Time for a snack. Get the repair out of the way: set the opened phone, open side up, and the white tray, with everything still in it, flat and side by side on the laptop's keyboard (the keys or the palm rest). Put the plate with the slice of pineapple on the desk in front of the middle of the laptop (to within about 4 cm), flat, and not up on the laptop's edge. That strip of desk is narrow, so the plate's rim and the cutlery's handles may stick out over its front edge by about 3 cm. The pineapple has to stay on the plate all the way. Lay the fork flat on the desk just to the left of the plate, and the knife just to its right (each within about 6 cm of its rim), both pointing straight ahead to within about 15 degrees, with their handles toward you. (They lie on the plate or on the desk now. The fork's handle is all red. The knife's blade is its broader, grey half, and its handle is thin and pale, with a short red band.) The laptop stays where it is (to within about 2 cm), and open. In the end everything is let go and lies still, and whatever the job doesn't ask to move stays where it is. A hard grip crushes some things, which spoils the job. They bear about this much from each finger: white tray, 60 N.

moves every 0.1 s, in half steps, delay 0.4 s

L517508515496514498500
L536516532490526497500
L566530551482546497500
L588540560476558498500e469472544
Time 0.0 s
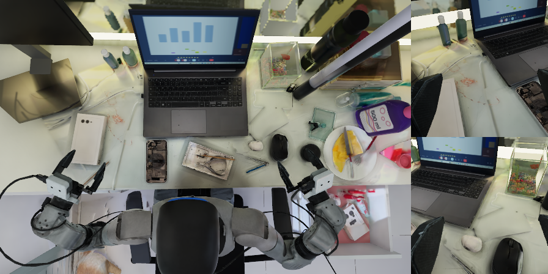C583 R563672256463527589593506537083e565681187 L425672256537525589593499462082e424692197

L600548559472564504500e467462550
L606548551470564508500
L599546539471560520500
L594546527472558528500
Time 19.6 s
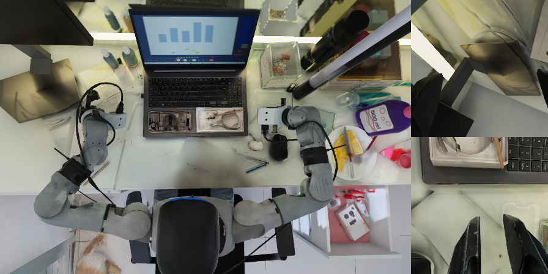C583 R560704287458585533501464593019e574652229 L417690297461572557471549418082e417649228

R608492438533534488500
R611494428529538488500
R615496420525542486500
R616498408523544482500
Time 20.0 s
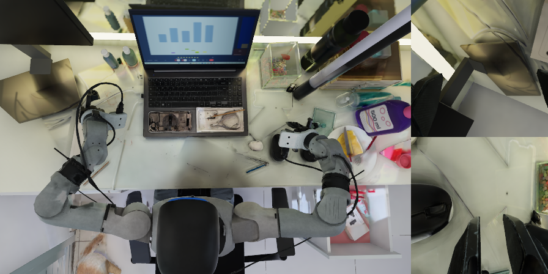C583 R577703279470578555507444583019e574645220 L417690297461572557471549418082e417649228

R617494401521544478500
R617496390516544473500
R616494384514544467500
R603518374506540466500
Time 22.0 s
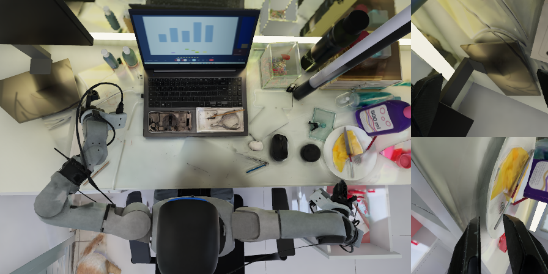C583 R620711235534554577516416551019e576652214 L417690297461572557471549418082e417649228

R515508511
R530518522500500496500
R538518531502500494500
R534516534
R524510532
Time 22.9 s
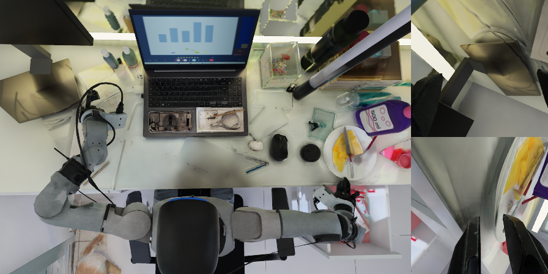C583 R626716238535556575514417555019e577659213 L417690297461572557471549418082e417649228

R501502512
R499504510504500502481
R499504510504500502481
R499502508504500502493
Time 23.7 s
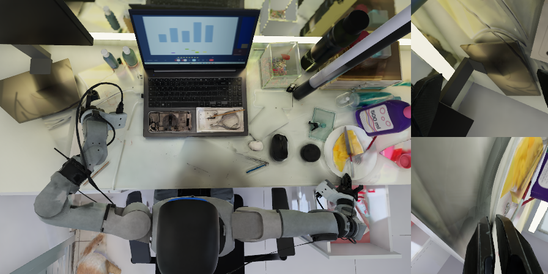C583 R628715241536554576513416553005e577662213 L417690297461572557471549418082e417649228

R491472489526500494497
R489462487522500496498
R491452487518500495498
R493444492516500495498
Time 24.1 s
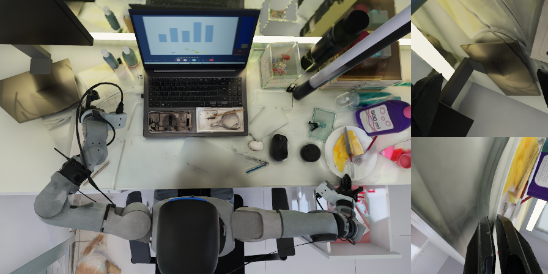C583 R627714240536548580512413548003e577662212 L417690297461572557471549418082e417649228

R498442496514500493498
R502454504512498493498
R503470508510498495498
R503478510510500495498
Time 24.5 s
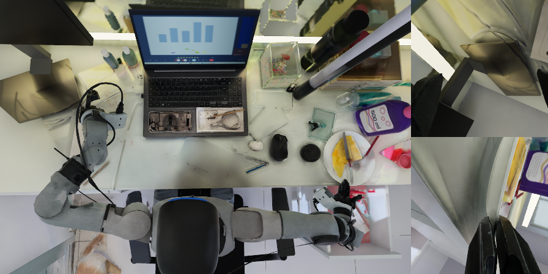C583 R625710236537544582513410543003e577659211 L417690297461572557471549418082e417649228

R505478512510500495498
R505478512510500495498
R507476514510498493498
R507478512510498493498
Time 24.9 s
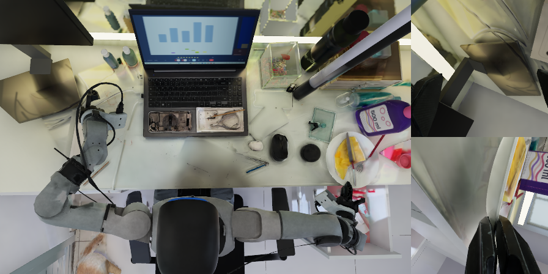C583 R624708235537544582513410542003e577657211 L417690297461572557471549418082e417649228

R507484508506500496498
R502492504
hold
hold
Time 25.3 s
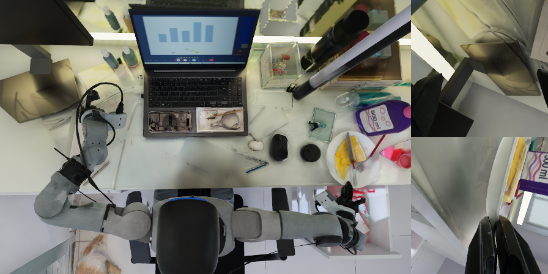C583 R625706236537540584511409539003e577657212 L417690297461572557471549418082e417649228

hold
hold
R491498489
R484496479500502500498
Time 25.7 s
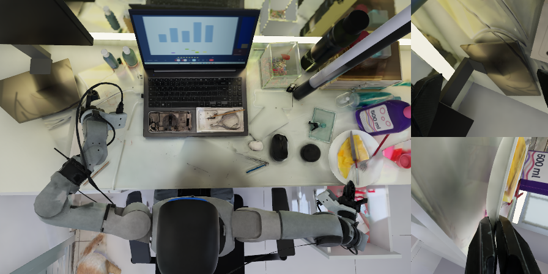C583 R625705236537540584510408539003e577656212 L417690297461572557471549418082e417649228

R464492472500504500498
R451494465
R427494467498504502498
R414494472
R399496493498496504498
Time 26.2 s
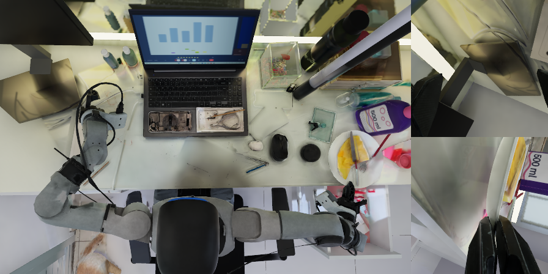C583 R622703234539538584510408537003e576652213 L417690297461572557471549418082e417649228

R390502510498488506498
R388504536498472504498
R388508554500460506498
R390512554498450506498
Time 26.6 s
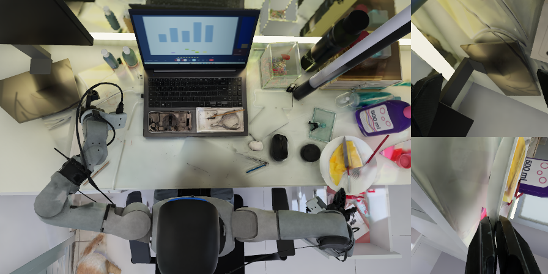C583 R611700230541538583509408538003e574644215 L417690297461572557471549418082e417649228

R393514548498444506498
R398514531498438506498
R401510523498434506498
R407506517500432506498
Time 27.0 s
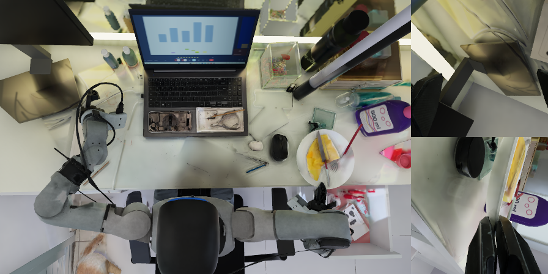C583 R594699238524538589502408539003e572639216 L417690297461572557471549418082e417649228

R409504514500432506498
R415504514500432504498
R415504514500432506498
R415504514500430506498
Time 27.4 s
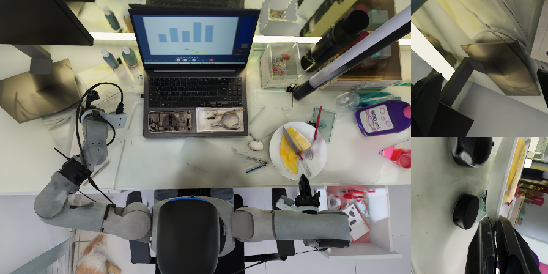C583 R580700243492540591488408538003e571637217 L417690297461572557471549418082e417649228

R415502512500430506498
R411502514500430506498
R409502514498432506498
R399502519498434506498
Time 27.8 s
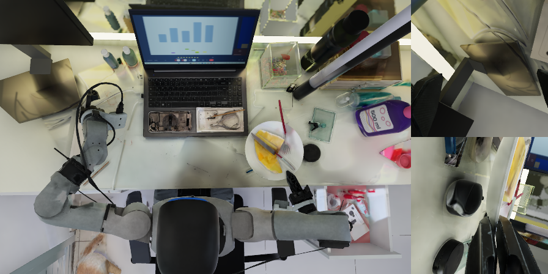C583 R568700246458539582474408531003e571637217 L417690297461572557471549418082e417649228

R393500522498434506498
R383500520500438506498
R375496519501440508498
R368496509500442506498
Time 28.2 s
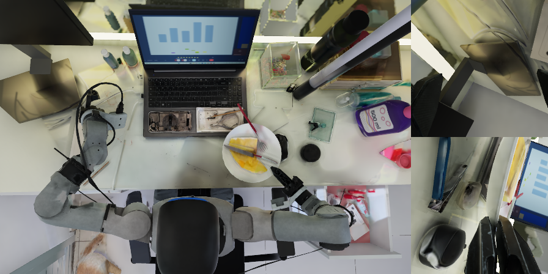C583 R554700249430540560464409520003e571637217 L417690297461572557471549418082e417649228

R368494503500444506498
R375498491500448506498
R387500484503452508498
R412512478504462504498
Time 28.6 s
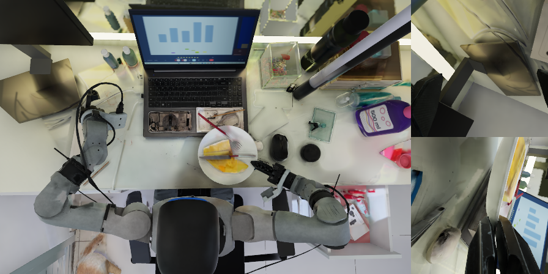C583 R537701253415541534460409509003e572640218 L417690297461572557471549418082e417649228

R432518479506470504498
R459522485506482500498
R471518492506488500498
R480518497508492495498
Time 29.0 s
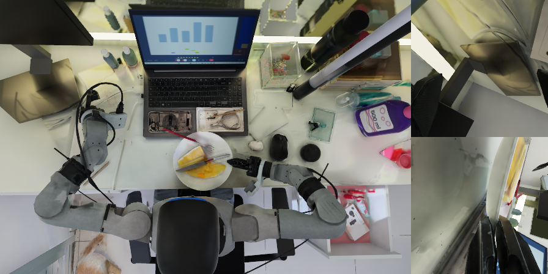C583 R520704252409540511460408501003e575648220 L417690297461572557471549418082e417649228

R480518499508492493498
R480514499509492487498
R480512499509492483498
R482512499508494477498
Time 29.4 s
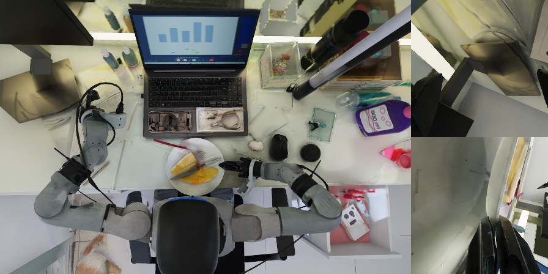C583 R517710250411545506455411499003e576654221 L417690297461572557471549418082e417649228

R486514499506494474498
R490514499506494474498
R494514498506494477498
R496508498505494486497
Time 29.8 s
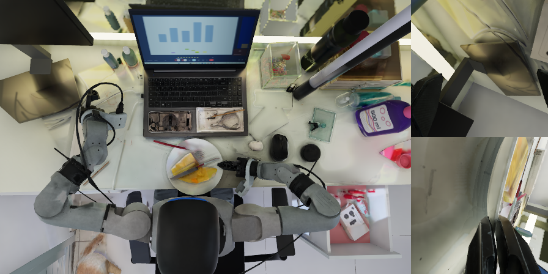C583 R516712251414551507448414496003e576656222 L417690297461572557471549418082e417649228

R496506498505494490497
R496504498505494492496
R494504498506496494496
R496502498504496494518
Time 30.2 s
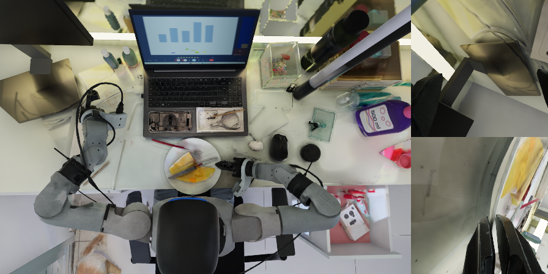C583 R515714251420560507440420495005e576655222 L417690297461572557471549418082e417649228

R496502498504494494518
R490494499504494502513e502512498
R490494501504496504500e502512496
R492496503
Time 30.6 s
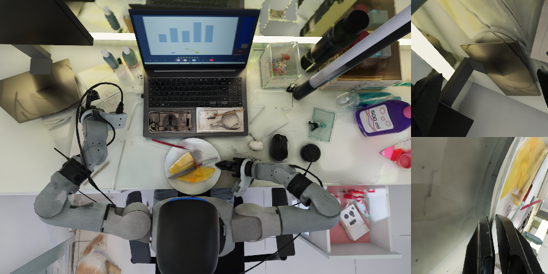C583 R516715250423563507436423495009e576655222 L417690297461572557471549418082e417649228

R496496504
hold
hold
hold
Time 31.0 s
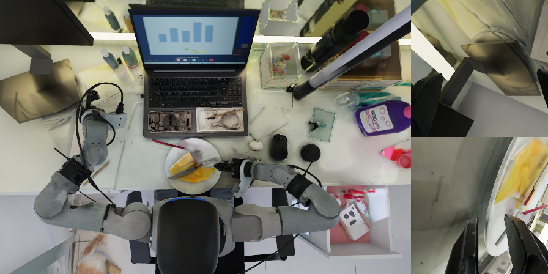C583 R515715250423563506437423493021e577656222 L417690297461572557471549418082e417649228

hold
hold
hold
R508494499
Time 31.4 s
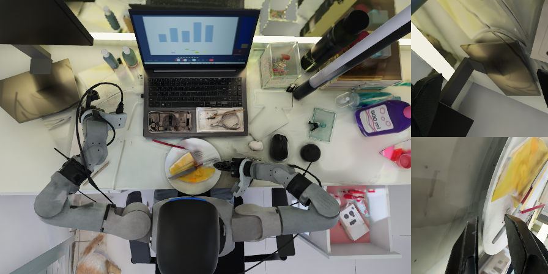C583 R515714250422562506437423492021e577657222 L417690297461572557471549418082e417649228

R518486497
R536460495498502498500
R548438493
R507428491513472507500
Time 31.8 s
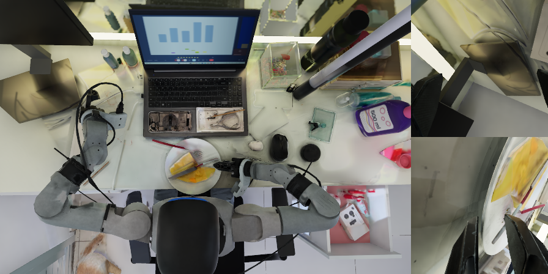C583 R515714250422562506437422492021e576654221 L417690297461572557471549418082e417649228

R455430489527440516500
R437456488541416507500
R449482488543414491500
R463502491544418477500
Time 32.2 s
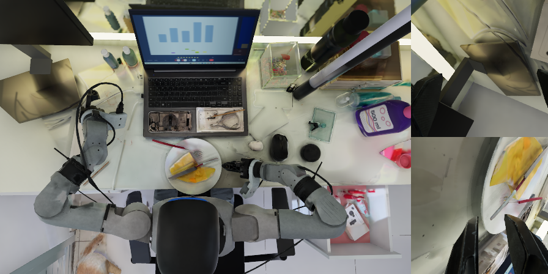C583 R519704249421561502439422484021e575649222 L417690297461572557471549418082e417649228

R469510490544422471500
R477516494542424465500e447530608
R479518493541426463500
R486516497541430457500
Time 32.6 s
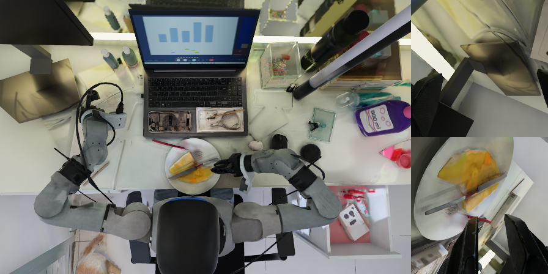C583 R507698248427565478462435434021e572657233 L417690297461572557471549418082e417649228

R486514499543432457500
R490514501543434451500
R490512503543436451500
R499508508544440445500e372406531
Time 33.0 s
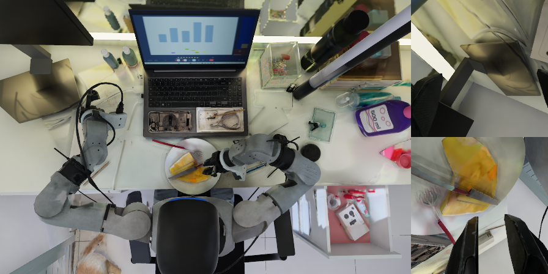C583 R501699247456585471491464407021e559658251 L417690297461572557471549418082e417649228

R503506512546444443500e366404505
R509504515541458449500
R511504513531470458500
R511500513518488477500
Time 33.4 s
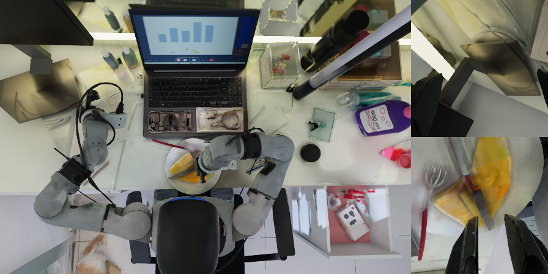C583 R498700246489598484522487403021e542648260 L417690297461572557471549418082e417649228

R505500510509496489500
R501498508
R499498508
R498498506e502488494
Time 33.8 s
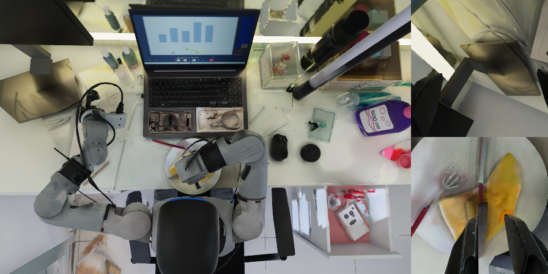C583 R499701247516599505543497410021e525638260 L417690297461572557471549418082e417649228

R496498506e502488494
R496498504
hold
hold
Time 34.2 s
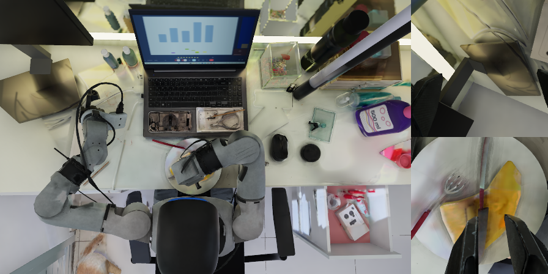C583 R499701248517598505543497410021e523637259 L417690297461572557471549418082e417649228

hold
hold
hold
hold
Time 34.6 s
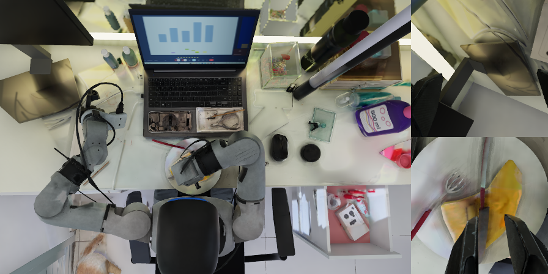C583 R499700248517598505543497410021e523636258 L417690297461572557471549418082e417649228

hold
R500520506500502500500
R503540512500504500500
R503552514
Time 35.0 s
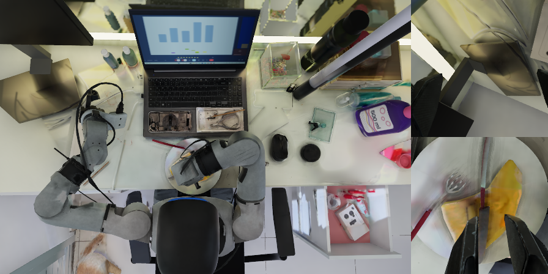C583 R499701248517598505542497409021e523637259 L417690297461572557471549418082e417649228

R501552512500504500500
R501540508e492506501
R500532506e492492497
R500522502
R504520498
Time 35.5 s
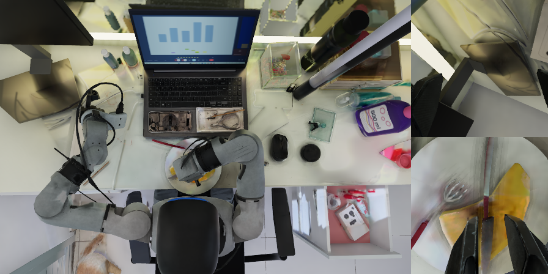C583 R500708250518598504540496408021e523640260 L417690297461572557471549418082e417649228

R502512496
R502508496
R502504496500498500479
R502504496500498500479e496490496
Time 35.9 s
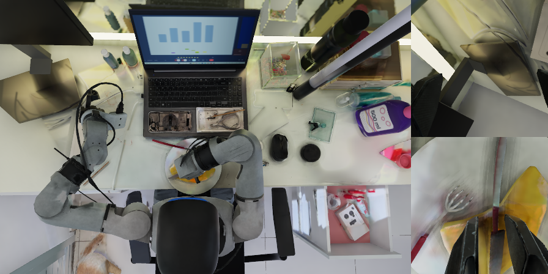C583 R500712251517598505539498408021e522640260 L417690297461572557471549418082e417649228

R500504496500498500491e494488494
R500502496498498500495
R502496496498500500495
R502492496498500500495
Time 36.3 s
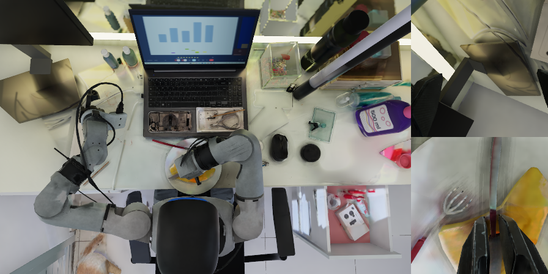C583 R500713251517598505539498408006e522640260 L417690297461572557471549418082e417649228

R500478498
R498464502
R498456502
R498454500
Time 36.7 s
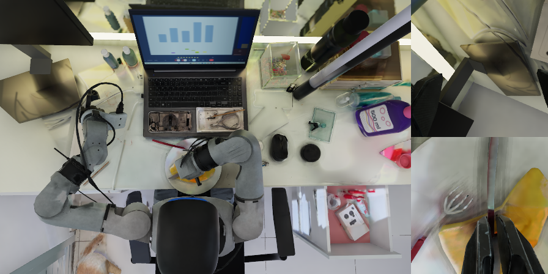C583 R500713251517598505539498408006e522639259 L417690297461572557471549418082e417649228

R500470498
R498484498e499478488
R498494500e497484490
hold
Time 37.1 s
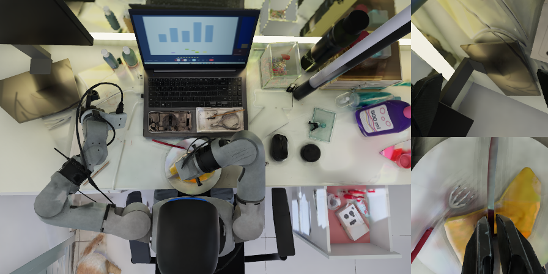C583 R500706251517598505540498408006e523635258 L417690297461572557471549418082e417649228

hold
hold
hold
hold
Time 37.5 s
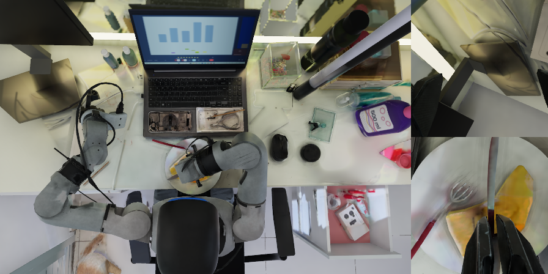C583 R500704250517598504540497408006e523632257 L417690297461572557471549418082e417649228

hold
hold
R510496499498516504495
R520492499497532510495
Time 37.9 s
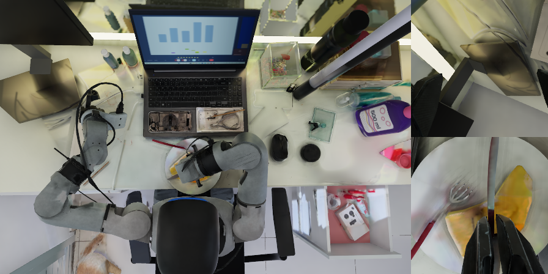C583 R500704251517598504539497408006e524632257 L417690297461572557471549418082e417649228

R534488494495562518495
R541488487494580523495
R547490483491596521495
R546494477489600517495
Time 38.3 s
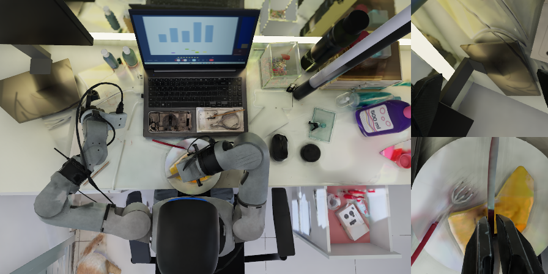C583 R501703252514599503532499405006e528631256 L417690297461572557471549418082e417649228

R546500475487606509495
R546506475484608505495e574514467
R548508475484610497495e568520467
R550510470481610491495
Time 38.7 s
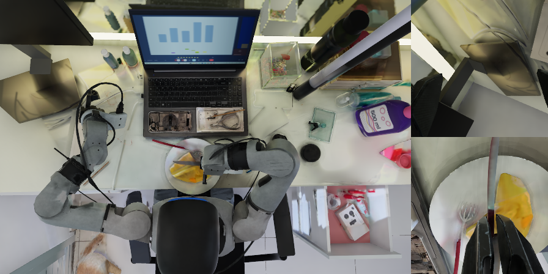C583 R511700251499600497470497405006e545629250 L417690297461572557471549418082e417649228

R552522470477608486495
R554534476477608484495
R549544481477588482495
R543548483481568481495e524536500
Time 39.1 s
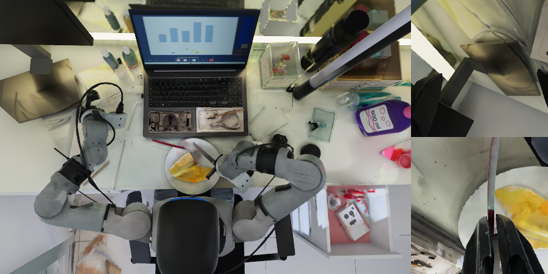C583 R520701248496600492417492444006e557631244 L417690297461572557471549418082e417649228

R527544486487538487495e513534511
R510538493496516494495
R500532502
R498534500
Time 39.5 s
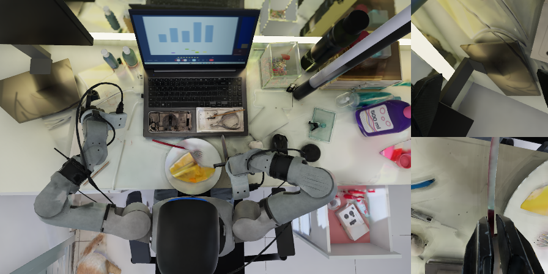C583 R528708245499599484401497490006e562634241 L417690297461572557471549418082e417649228

R500528498
R500522498
R500514496
R502510494
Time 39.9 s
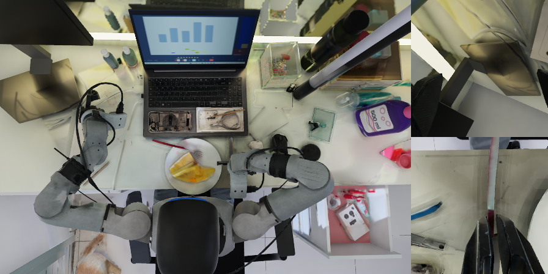C583 R529714245499598482400499498006e563639244 L417690297461572557471549418082e417649228

R502506494
R499504492
R499504492496498500519
R499504492496498500519
